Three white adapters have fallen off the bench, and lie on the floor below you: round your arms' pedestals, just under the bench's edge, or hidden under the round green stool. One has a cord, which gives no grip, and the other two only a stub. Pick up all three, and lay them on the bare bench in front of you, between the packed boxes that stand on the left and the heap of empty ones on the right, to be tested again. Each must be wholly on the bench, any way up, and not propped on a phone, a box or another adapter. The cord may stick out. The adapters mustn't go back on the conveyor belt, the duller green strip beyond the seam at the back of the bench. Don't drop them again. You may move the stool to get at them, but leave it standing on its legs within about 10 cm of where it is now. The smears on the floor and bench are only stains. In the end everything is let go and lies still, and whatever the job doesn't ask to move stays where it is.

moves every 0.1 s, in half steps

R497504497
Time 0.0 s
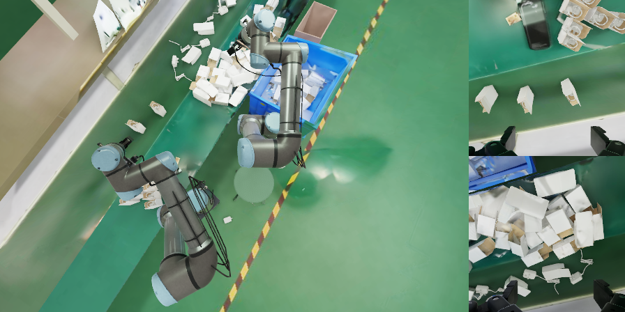C577 R499733440465587534428498430087 L372732308464587533431499428087

R488518487497494497500
R473538471495488494500
R458562449490478490500
R443588427486470485500
R430612401484460480500
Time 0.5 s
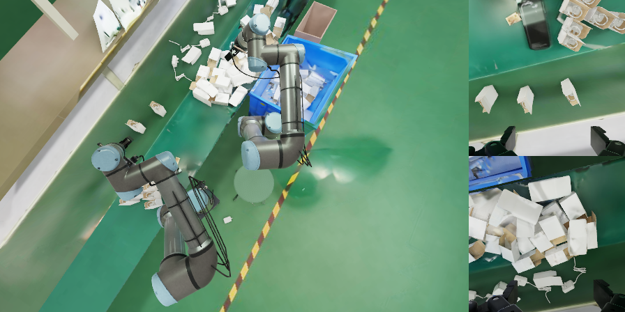C577 R494740434466590528434498425087 L372732308464587533431499428087

R425634376481452474500
R423652350481444468500
R428668326483438464500
R442678306484432460500
R461640344488446467500
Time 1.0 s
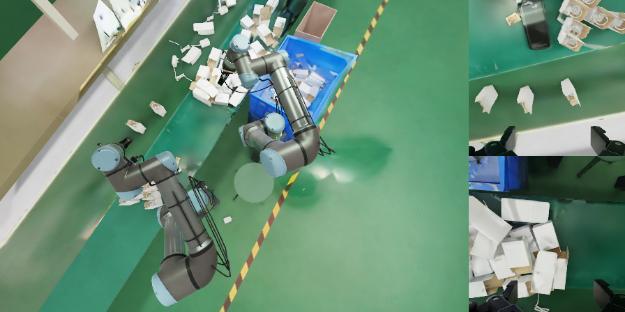C577 R483762412476596510458499409087 L372732308464587533431499428087

R477642335490442466500
R495646324493438463500
R514660307496428457500
R518626344498442466500
R537630340501438463500
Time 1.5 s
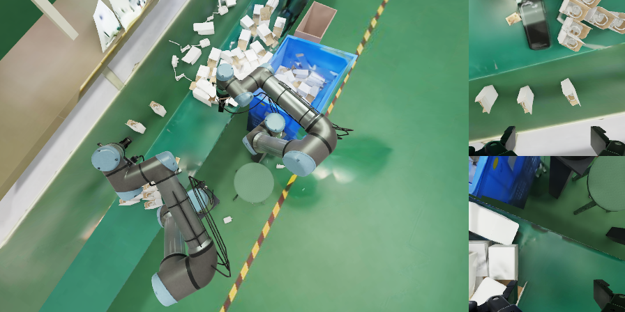C577 R482784385493600502490501401087 L372732308464587533431499428087

R558630342506434462500
R578636337508428459500
R596638342511422457500
R610630357516422458500
R616620378518424461500
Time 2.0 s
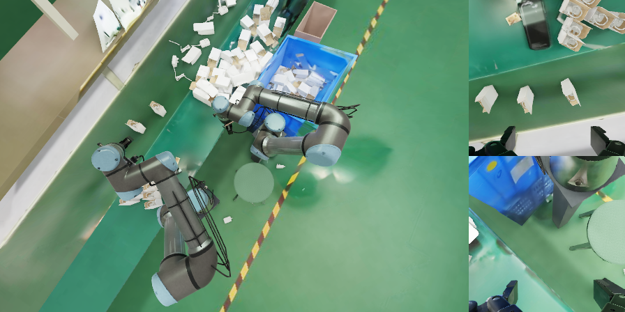C577 R493804362512599507527503404087 L372732308464587533431499428087

R617606399520430465500
R610590422519438471500
R597574442516446476500
R581556460515456481500
R559540475510468488500
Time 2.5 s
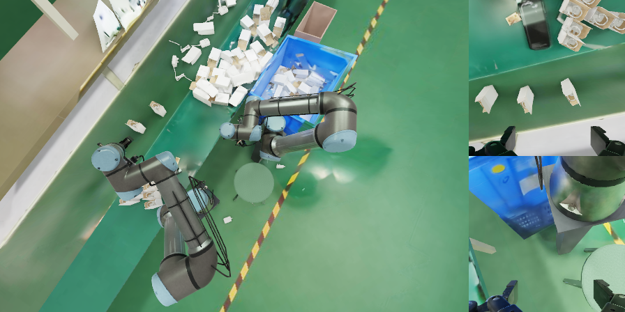C577 R508817350522595521556505417087 L372732308464587533431499428087

R539526486507480490500
R521514494504488496500
R511508498503494497500
R504504499
hold
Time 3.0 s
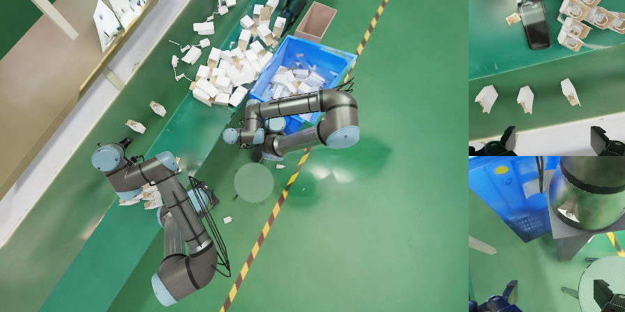C577 R512820348523594525562506422087 L372732308464587533431499428087

hold
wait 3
R501500499
R500502492500494497500
R498506480500488497500
R498510466500480494500
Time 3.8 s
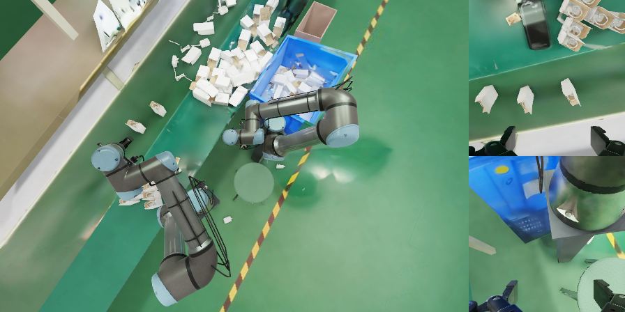C577 R512820347524594526564505423087 L372732308464587533431499428087

R496514452502472493500
R497520435503462489500
R501526419505454487500
R509534404506448486500
R519542392509442483500
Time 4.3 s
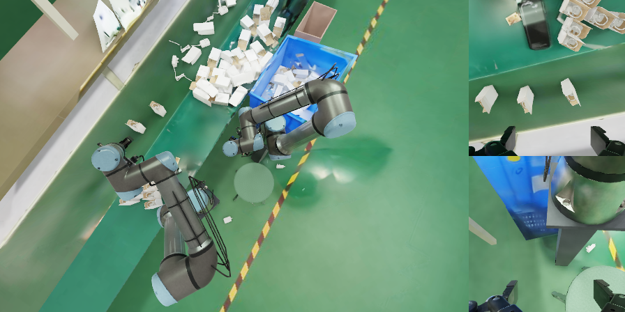C577 R513824337523592532578502437087 L372732308464587533431499428087

R532552382512436483500
R548562373515430484500
R567572369516426485500
R585582368517424486500
R605592375519422488500
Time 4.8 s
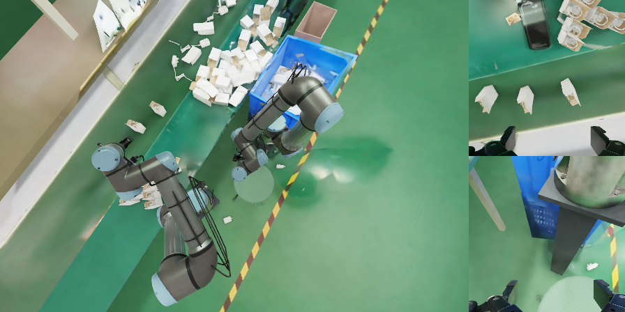C577 R520833319517587547595498469087 L372732308464587533431499428087

R621600384522420488500
R639606397523420492500
R651612416524420494500
R662616436524420497500
R666618458524422499500
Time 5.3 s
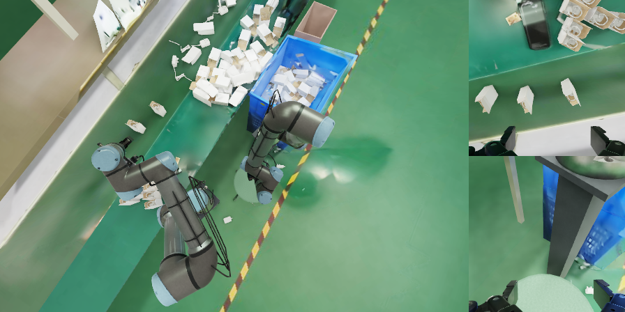C577 R541849304498580560599495510087 L372732308464587533431499428087

R663618479523426501500
R657614498521430502500
R645608515518434505500
R629600527517440506500
R612590535514448506500
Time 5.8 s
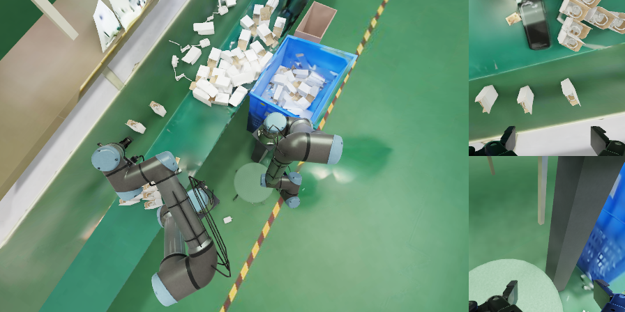C577 R564866303474573564589493544087 L372732308464587533431499428087

R592576537511456506500
R572562534510466505500
R550544527507476504500
R532528517504484502500
R517516509501490501500
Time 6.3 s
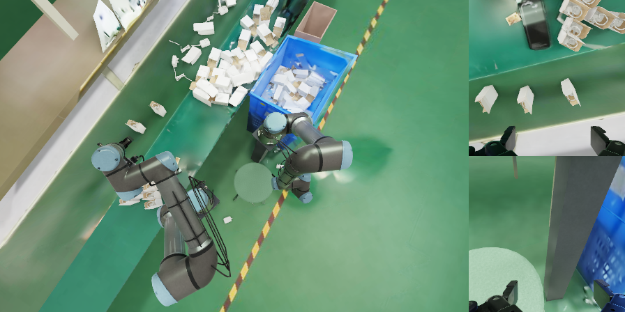C577 R574875308462569561581493558087 L372732308464587533431499428087

R508508503
R503504500
hold
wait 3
R504506496
R513522488500498497500
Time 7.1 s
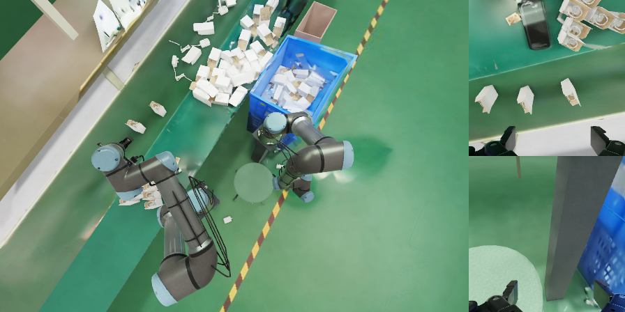C577 R575876309460569561580493560087 L372732308464587533431499428087

R526548473499494496500
R544584459496488493500
R563622450493482490500
R583660445493478487500
R599698448492474486500
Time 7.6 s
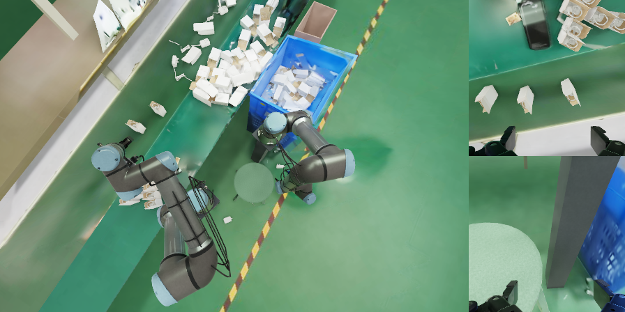C577 R582889302459572556575491566087 L372732308464587533431499428087

R615732459491470481500
R592688472492476486500
R598710488492472483500
R602732509492470483500
R580688513495476486500
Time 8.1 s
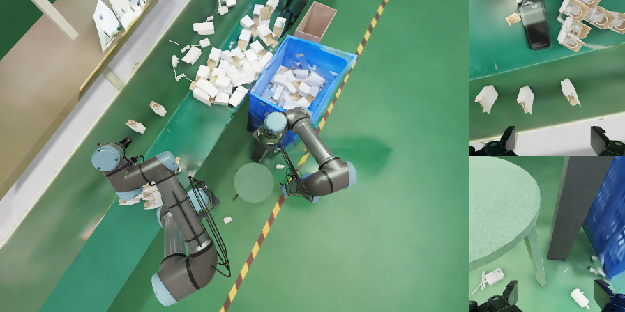C577 R597921298458577547564489576087 L372732308464587533431499428087

R587718534495472483500
R584740558494470481500
R568694552496476484500
R565718576495472483500
R556730598496470481500
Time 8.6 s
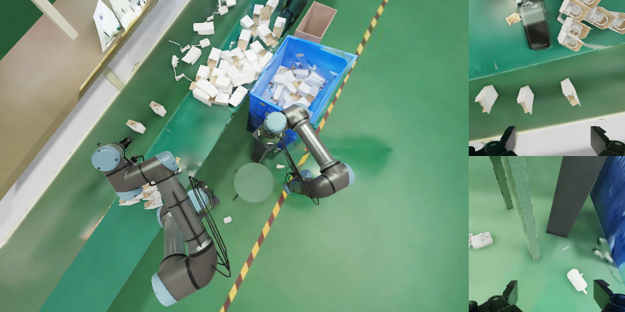C577 R609953305458582539551486585087 L372732308464587533431499428087

R541684582496476484500
R533698603496472484500
R522698617498472483500
R511704632496470481500
R498696639498472483500
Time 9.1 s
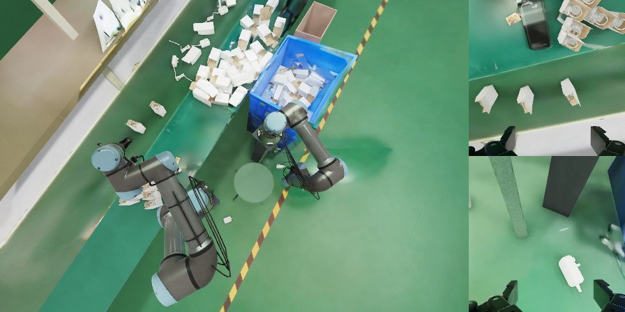C577 R614984321461586531537484591087 L372732308464587533431499428087

R488674631498474483500
R483642614498478486500
R484602586499484490500
R487566556499490493500
R492538532500494497500
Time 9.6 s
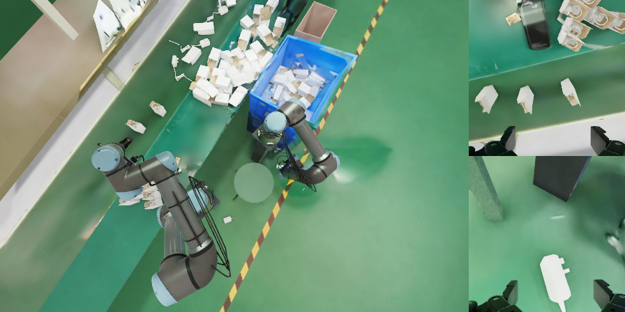C577 R612999337463589526526483595087 L372732308464587533431499428087

R497520517
R500510508
R501504504
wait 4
R496508501501498499500
R491514503500496497500
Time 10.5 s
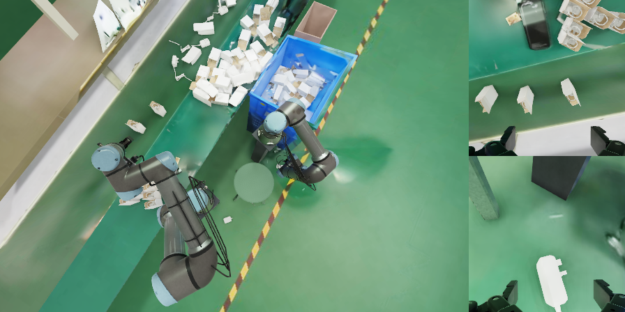C577 R611999339463589526525482595087 L372732308464587533431499428087

R487522504500494497500
R486524502500492497500
R487520501500494500500
R489522500
R492522500
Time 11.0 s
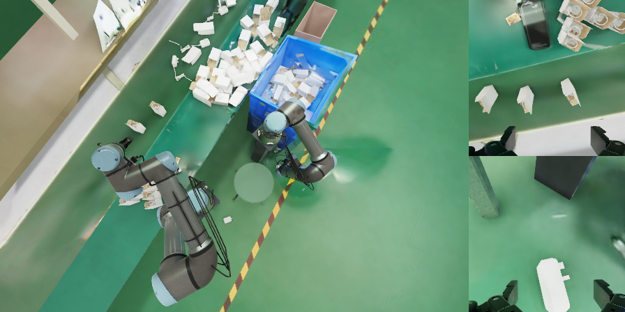C577 R609999339463589525522482596087 L372732308464587533431499428087

R493522501
R493522501
R494520503
R494520503
R494518503
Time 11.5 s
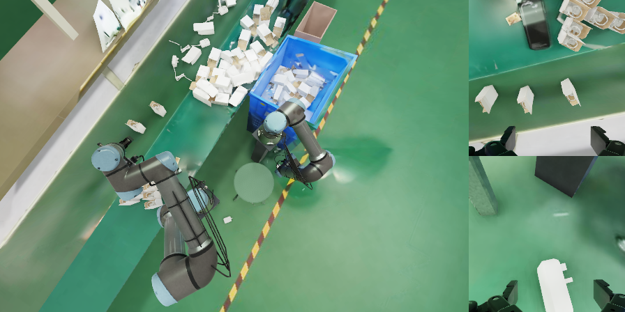C577 R609999340463589525522482596087 L372732308464587533431499428087

R496516501
R494514500
R494512500
R494512500
R497510500
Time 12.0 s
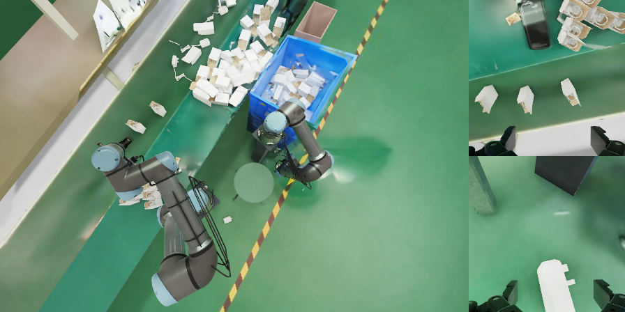C577 R608999340463589525522482596087 L372732308464587533431499428087

R497510500
R497508500500498500500
R497508500
R497508500
R497508500
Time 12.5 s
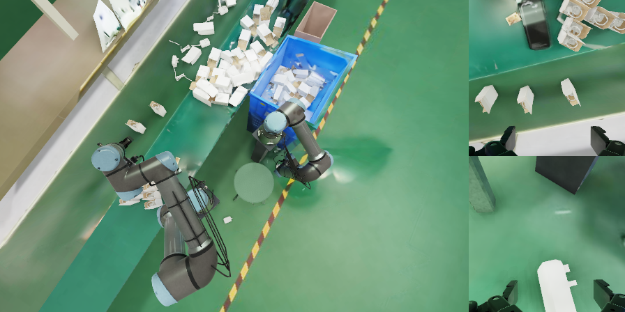C577 R608999340463589525521482596087 L372732308464587533431499428087

R497508500
R497508500
R497508500
R497508500
R497508500
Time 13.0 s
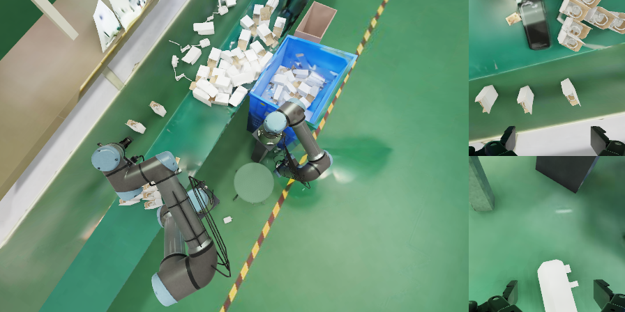C577 R607999340463589525521482596087 L372732308464587533431499428087

R497506500500500500460
R497504500500500500460
R499502499500500500460
hold
R499500499500500500460
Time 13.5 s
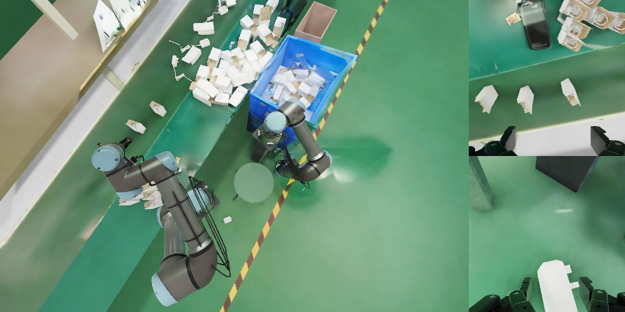C577 R607999341463589525521482596053 L372732308464587533431499428087

R499500499500500500460
R499500499500500500460
R499500499500500500460
R500498500500500500463
R500498500500500500463
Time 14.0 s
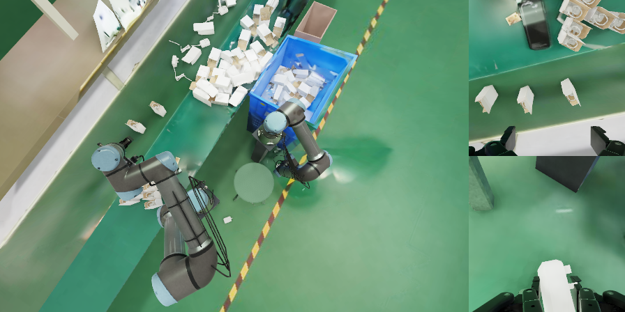C577 R607999341463589525521482596038 L372732308464587533431499428087

R500498500500500500463
hold
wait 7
R500500500500500500517
R500500500499500499518
R500500500499500499518
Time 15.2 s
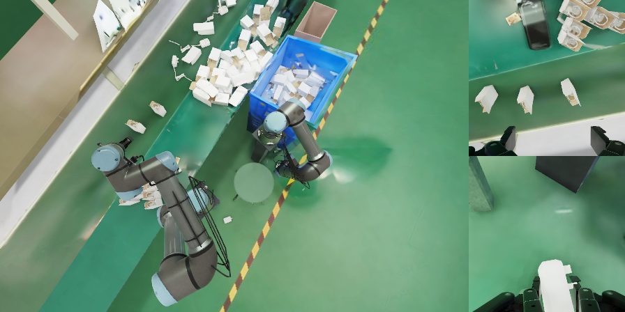C577 R607999341463589525521482596038 L372732308464587533431499428087

R500500500499500499518
R500500500500500500515
hold
hold
hold
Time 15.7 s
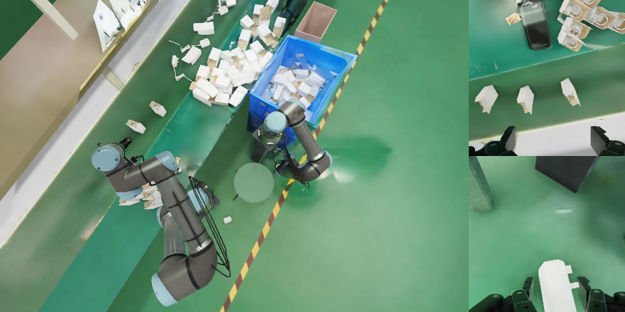C577 R607999341463590525521482596054 L372732308464587533431499428087

hold
hold
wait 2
R504502499
R506500497
R507500499
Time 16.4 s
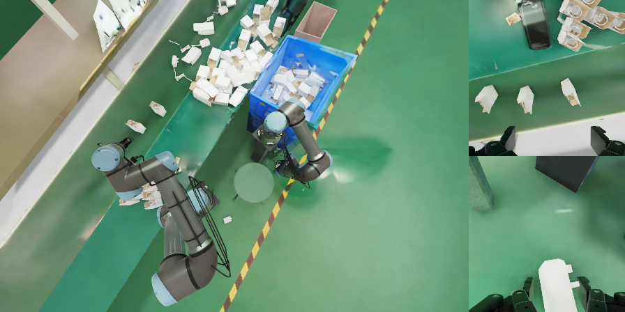C577 R607999341463589525521482596054 L372732308464587533431499428087

R508500500
R510500499
R510500499
R510500499
R510500499
